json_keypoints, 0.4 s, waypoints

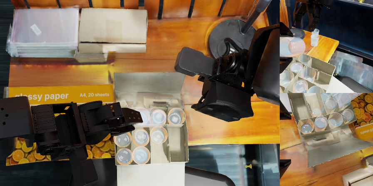R 360 -96 169, -2 30 -95, 98 -18 -7, 69. L 270 64 209, 21 -81 -55, -36 46 -81, 38. Camera 156 39 990, 23 2 -97, 9 -100 0
{"right": {"points": [362.3, -131.5, 283.5, 316.2, -87.9, 172.2, 404.0, -103.6, 165.6]}, "left": {"points": [245.0, 160.9, 275.1, 259.6, 77.7, 185.1, 280.5, 50.8, 232.0]}}

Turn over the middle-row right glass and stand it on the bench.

{"right": {"points": [329.9, -111.9, 277.3, 284.5, -27.6, 192.1, 374.1, -33.2, 186.4]}, "left": {"points": [267.4, 246.7, 232.4, 279.9, 134.4, 186.1, 285.0, 125.9, 230.0]}}
